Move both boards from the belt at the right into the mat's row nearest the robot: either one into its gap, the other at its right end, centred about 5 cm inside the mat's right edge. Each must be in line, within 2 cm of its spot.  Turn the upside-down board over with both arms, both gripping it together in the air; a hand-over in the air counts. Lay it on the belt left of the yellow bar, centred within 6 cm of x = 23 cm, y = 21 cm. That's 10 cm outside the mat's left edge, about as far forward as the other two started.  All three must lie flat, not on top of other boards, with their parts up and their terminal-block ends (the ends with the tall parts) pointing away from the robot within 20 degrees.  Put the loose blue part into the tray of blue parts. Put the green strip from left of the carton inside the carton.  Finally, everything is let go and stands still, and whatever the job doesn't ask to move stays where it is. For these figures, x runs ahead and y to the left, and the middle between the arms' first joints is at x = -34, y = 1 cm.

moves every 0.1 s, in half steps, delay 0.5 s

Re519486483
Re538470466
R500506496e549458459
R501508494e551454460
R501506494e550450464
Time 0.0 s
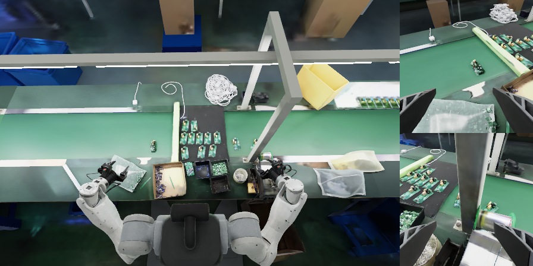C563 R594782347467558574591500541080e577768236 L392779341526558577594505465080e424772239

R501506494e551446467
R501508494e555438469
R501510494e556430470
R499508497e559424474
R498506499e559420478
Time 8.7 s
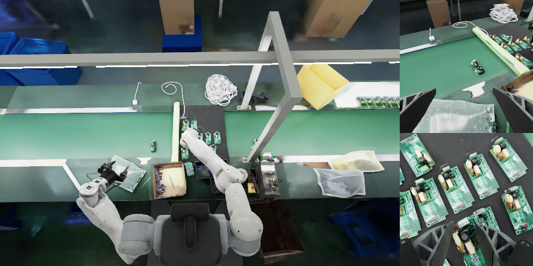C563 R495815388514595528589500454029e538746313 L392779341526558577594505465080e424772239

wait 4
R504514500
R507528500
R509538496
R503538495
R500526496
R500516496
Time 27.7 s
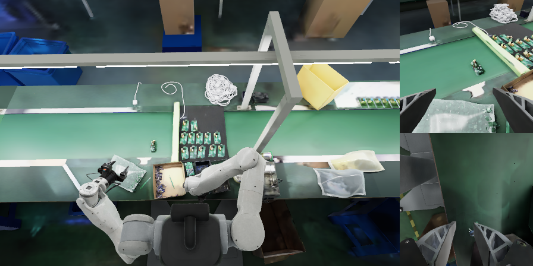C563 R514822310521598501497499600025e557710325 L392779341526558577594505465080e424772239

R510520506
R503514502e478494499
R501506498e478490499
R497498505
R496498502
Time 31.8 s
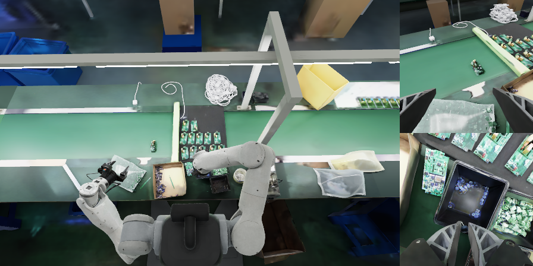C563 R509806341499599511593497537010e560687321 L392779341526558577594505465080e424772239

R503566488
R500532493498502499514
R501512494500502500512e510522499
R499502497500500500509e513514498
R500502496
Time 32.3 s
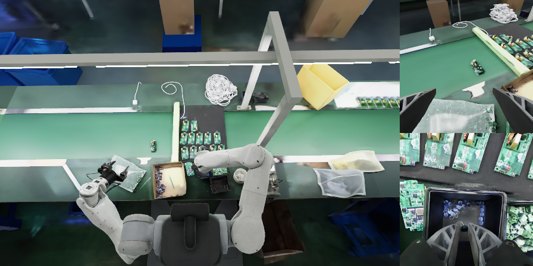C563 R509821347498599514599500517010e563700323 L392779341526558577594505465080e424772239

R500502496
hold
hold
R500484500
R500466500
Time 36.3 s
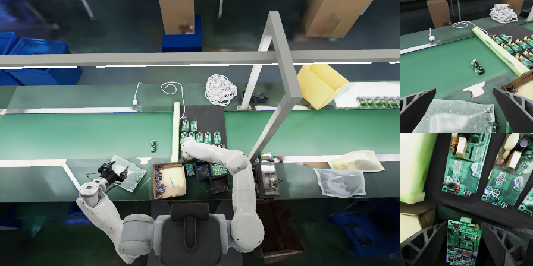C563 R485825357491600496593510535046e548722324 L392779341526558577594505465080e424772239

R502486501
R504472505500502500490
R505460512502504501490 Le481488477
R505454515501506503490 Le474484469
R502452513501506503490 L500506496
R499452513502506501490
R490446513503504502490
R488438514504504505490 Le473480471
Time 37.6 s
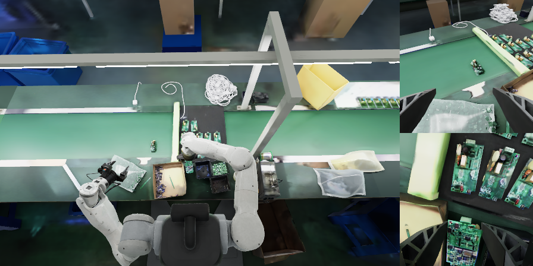C563 R483809358489599497595512530046e555715324 L392778342526557578594505466080e421770236

R496462507511492564490 L622492545496534454495e462488543
R495462509511492562490 L619498541495536453494
R492464507511492562490 L619496541494538450500
R491462508512492563490e513562469 L610496538489534450495e482494571
R490466506512490560490e496568475 L603496534482528451500e484490567
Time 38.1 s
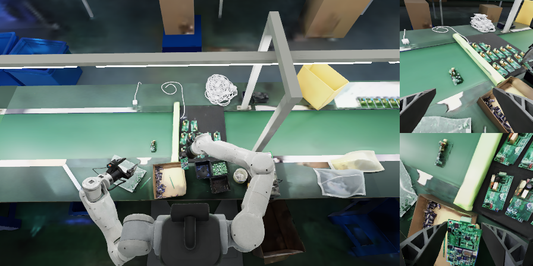C563 R477799360444583504576550542046e573719319 L408778346549552570586486451079e416768238

R488470505509490561490 L587506522471524454495
R482470503511490562490 L577506514462522453500
R478470501511490557490 L560506512464518458495
R477472500510490552490 L549506507466516462500e491486543
R479480500507494536490 L532506505477512473500e481482528
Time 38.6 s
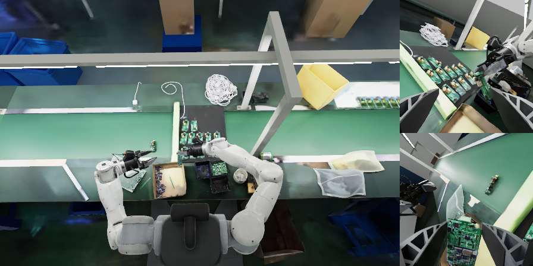C563 R472784363405531503527577557046e581731311 L441776356587522543548447430070e412767255

R481488501503496523490 L517514503481508485500
R491492499502498513490 L505508503491502492500
R495498501 L498506503
L495504501
L495504501
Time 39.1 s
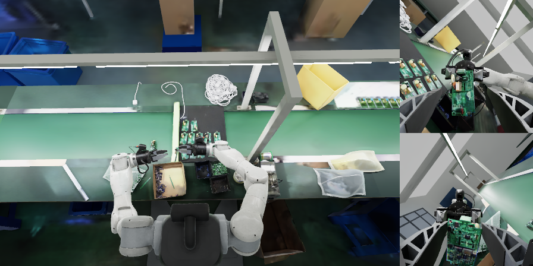C563 R469776363401486496487575565046e571743310 L457776358597499524514420441064e412766267

L495504501
L496506500
L498504499
hold
hold
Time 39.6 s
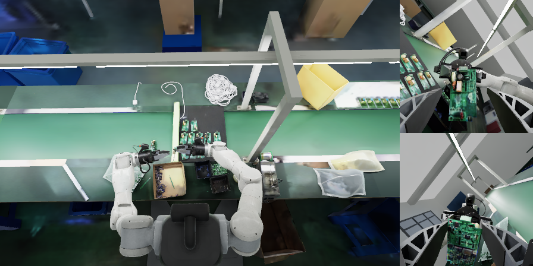C563 R467775363402479494480573566046e565746311 L458777358598495521508417445064e412765270

hold
hold
L513502498500500500495
L524506498503500499495
L534506497504500498495
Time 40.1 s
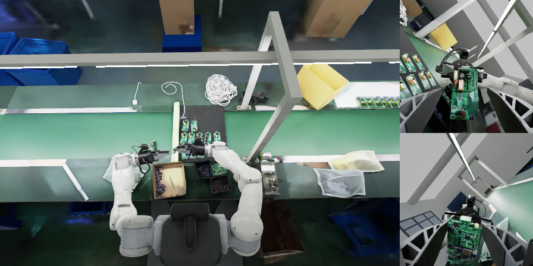C563 R467775363402479494480573566046e565746311 L458777358597496522509416446064e412765269

L536504498503500499500e496500495
L531502499e488494497
L527506497
L517502498502502501476
L507498500501502498476
L502500501501500498487e483490502
L500500500500500500490e483490502
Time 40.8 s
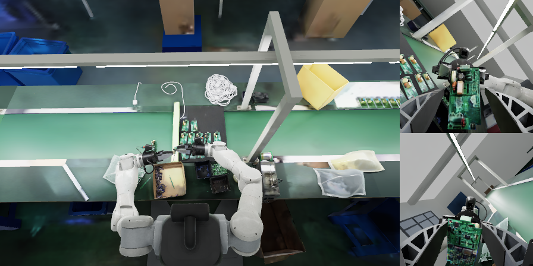C563 R467775363402479494480573566045e564746311 L464778358597494523508417445057e413766268

L501502498501502503490
L500500500500500500490
hold
hold
hold
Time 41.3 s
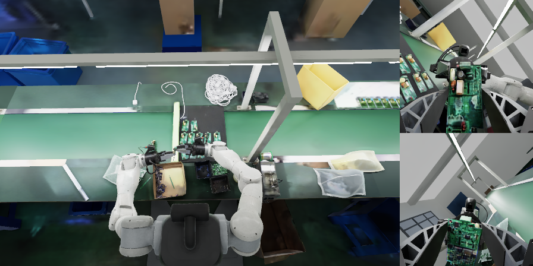C563 R467775364403478495480573566045e564746311 L467779358597494522508417444045e411765268

hold
R500500500500500500514
R500500500500500500507
R500500500500500500512
R500500500500500500506 Le477486503
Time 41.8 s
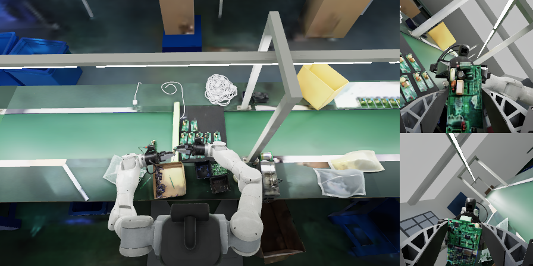C563 R467775364403478495480573566045e564746311 L467779358597495522508417444045e411765268

R515502502 L483500502e468476507
R533506503 L467506502
R565514496 L477524533496490519490
R589520486 L496548560492480534490
R596520470 L513554574490476541490
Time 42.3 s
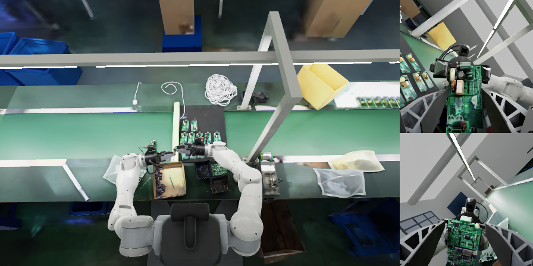C563 R467775363403478495480573566057e565746311 L467779358597494522508417444045e410764268

R593516459 L519562583490474545490
R569512464e562504460 L515558582490474545490e526508527
R551510476e542506467 L508554578490474545490e530506531
R526506487 L495550564490476545490
R512506495 L489542556490476545490
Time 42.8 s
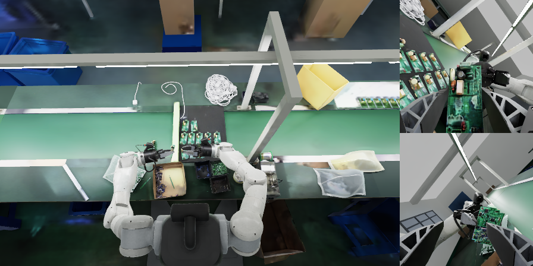C563 R482776360403478494479572566059e573745307 L463789368593518533533419452045e408762271

L470532545491476548490
L465524537493480549490e495484529
L450524527492482551490
L442524520490480550490
L443522515490480550490
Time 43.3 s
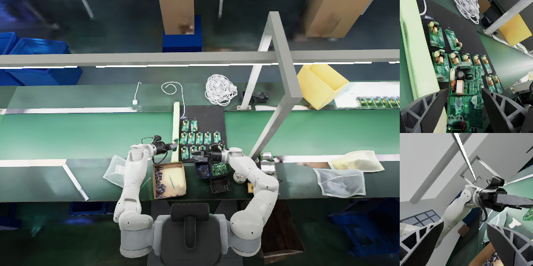C563 R492778355403479494480573566059e583745302 L462807386565559548575440474045e416764278

L446524513490482550490e509482537
L463524509491486536490
L474524506492490526490
L482540503496494511490
L488552500e480480511
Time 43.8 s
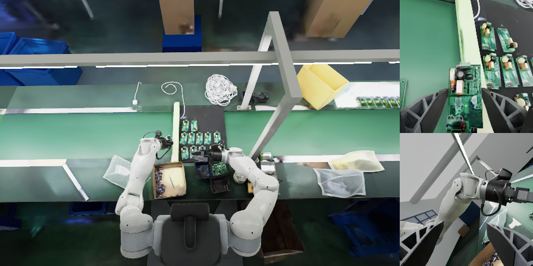C563 R492778355403478494480573566059e583745302 L447814393520584551598480495045e418762285

L489554496e473480510
L489548496
L498532496
L498520496
L500508500500500500514
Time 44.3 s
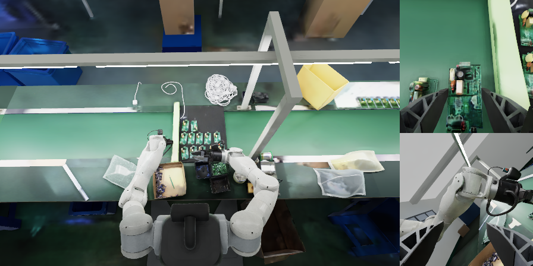C563 R492778355403478494480573566059e583745302 L441820395500588548600499503045e421760290

L499506497500500500512e484486507
L499504497500498500508e485486505
L492502498
hold
hold
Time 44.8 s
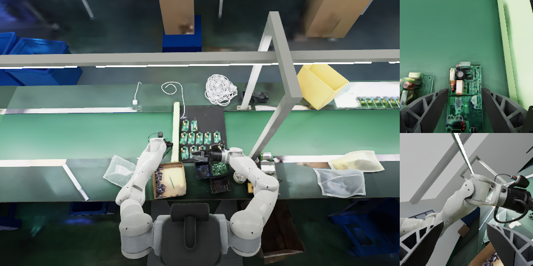C563 R492778355403478494480573566059e583745302 L439828395499588547600500503047e419757292

hold
hold
hold
hold
hold
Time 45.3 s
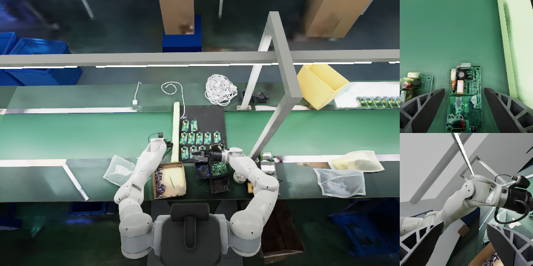C563 R492778355403478494480573566059e583745302 L439829395499588548600500503056e417756292

L500478500
L500458500
L494430483
L486416460
L471434421e425490434
L460462389e404478410
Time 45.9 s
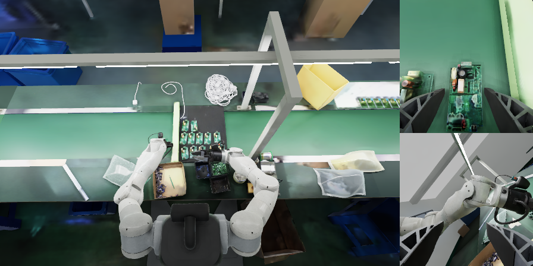C563 R492778355403478494480573566059e583745302 L439828394498588547600500504056e415756291

L449484369
L454488367
L458496381488524505494
L462504393477544508494e424402452
L457504406476550509490e434392471
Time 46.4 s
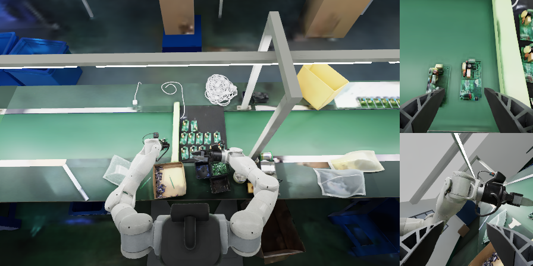C563 R492778355403478494480573566059e583745302 L433811380498588548600499505056e404752281

L457508411476554509493
L460512413473554510489
L462514414473552510493
L471520419482538508494
L476530422488524505500
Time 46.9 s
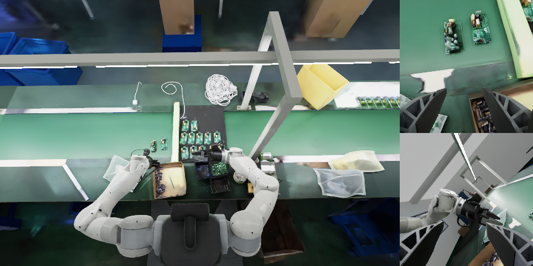C563 R492778355403478494480573566059e583745302 L424810354506592539599501483049e385739263

L490534437493512500500
L496534451
L502520473
L501508487
hold
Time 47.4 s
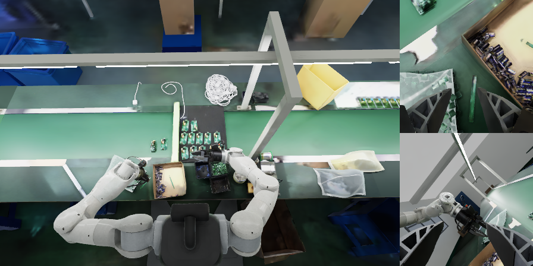C563 R492778355403478494480573566059e583745302 L416815331511598516582501442035e377720259

hold
L500506500499502502494
L499512502496502502494
L500520504495502501486
L499524506496502502489
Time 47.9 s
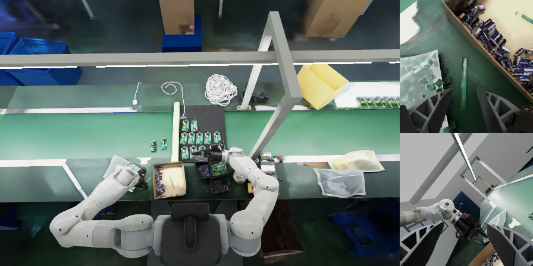C563 R492778355403478494480573566059e583745302 L415819325511598515581500441035e377717256

L498534503498502503494
L499544502
L500534500
L500520496
L501508498498500499481
L498506499498500499481
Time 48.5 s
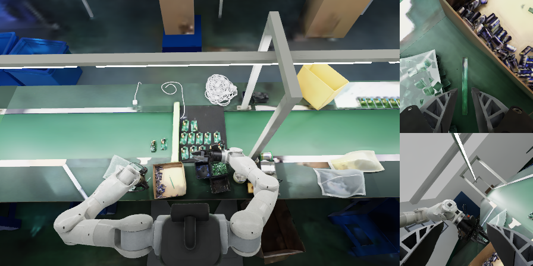C563 R492778355403478494480573566059e583745302 L415823326509599512580500439019e378721258

L497502501500500500494
L498502499500500500495e499492506
L498502499500500500495
L498502499499500502495
hold
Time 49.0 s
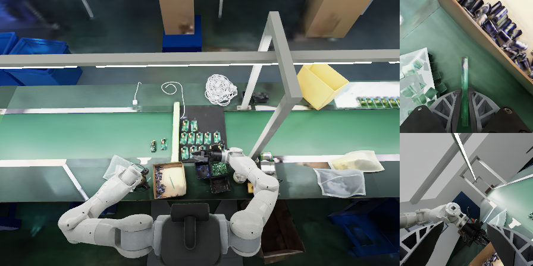C563 R492778355403478494480573566059e583745302 L415828326509599511579499439006e379725260

hold
hold
hold
L498482499
L498464499
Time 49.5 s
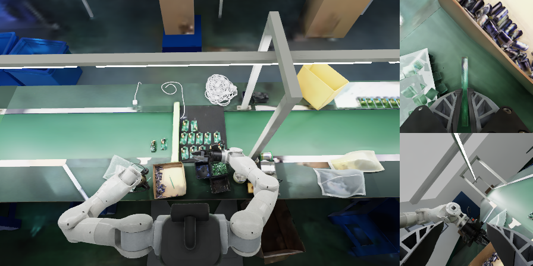C563 R492778355403478494480573566059e583745302 L415828326509599511579500439006e379724260

L504426505
L508398507
L551410524503486499495
L593438535503472499495
L627462543502462501495e522516598
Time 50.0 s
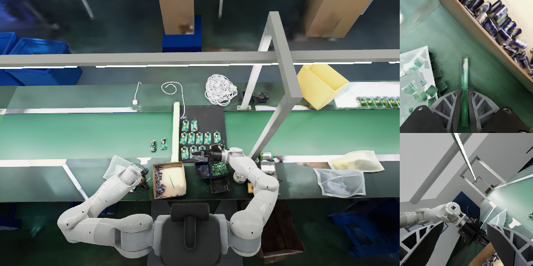C563 R492778355403478494480573566059e583745302 L415826326508599510580500439006e378722260

L647470550501458503495e537538620
L658482547498456503495e556552636
L665488542495454504495e576558645
L647512536495458504495e586560630
L622532529496466502496e586554600
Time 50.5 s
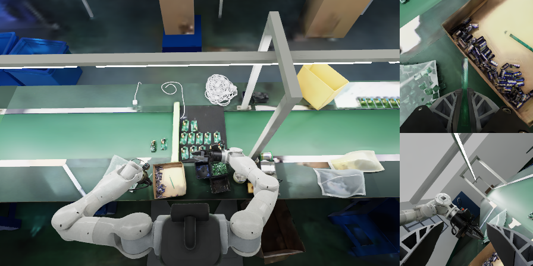C563 R492778355403478494480573566059e583745302 L424811329509599512586498448006e378717264

L561562514499484502496
L519582504
L497574494
L496552495
L496524500499500502520
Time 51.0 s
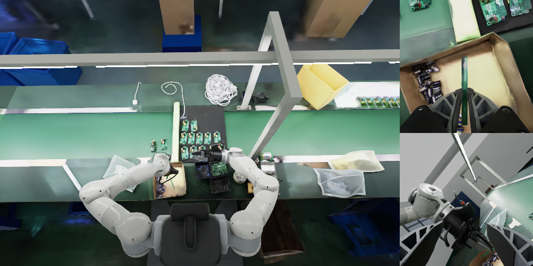C563 R492778355403478494480573566059e583745302 L457811340504599515598499481006e391729289

L497508498499500502520
L497498501499500502514
L496498500
L495498501
L495498501
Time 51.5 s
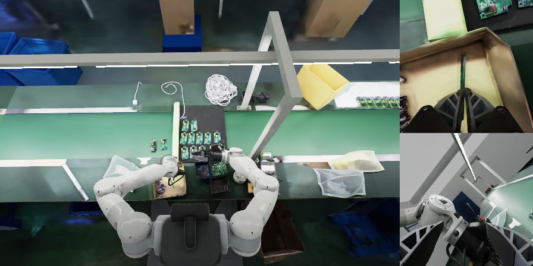C563 R492778355403478494480573566059e583745302 L463826341503599515599499485003e399737294

hold
hold
hold
hold
hold
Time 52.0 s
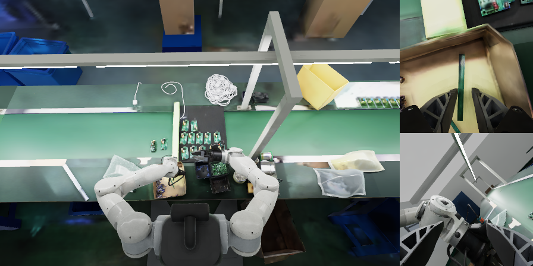C563 R492778355403478494480573566059e583745302 L463826341503599514599499485020e399737294

L500480500
L500458500
L504426505
L504406505
L505418507
L502440508
L501470503
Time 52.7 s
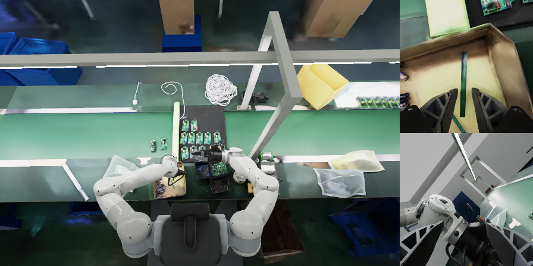C563 R492778355403478494480573566059e583745302 L462823340502599513599500486020e398735295

L502488504
hold
hold
hold
hold
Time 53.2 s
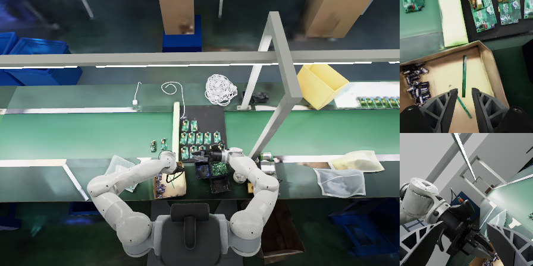C563 R492778355403478494480573566059e583745302 L462807341502599514599500485020e395730295

hold
hold
hold
hold
hold
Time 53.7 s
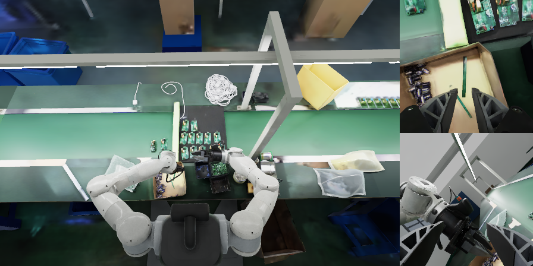C563 R492778355403478494480573566059e583745302 L462806341502599514599500485020e395729295

hold
hold
hold
hold
hold
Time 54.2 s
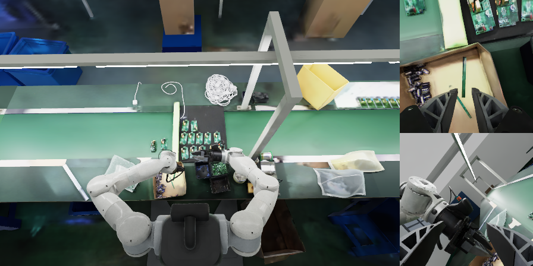C563 R492778355403478494480573566059e583745302 L462806341502599514599500485020e395729295

done
